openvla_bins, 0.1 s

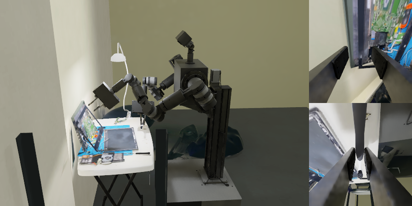R -84 143 1939, -3 100 2, 100 4 -9, 15. L -392 24 1727, -79 60 16, 62 73 30, 42. Base. Head 0 46. Camera 871, 0 -94 -34

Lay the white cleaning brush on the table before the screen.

128 131 124 128 127 128 28 128 128 128 128 128 128 127 128 128 128 128 128
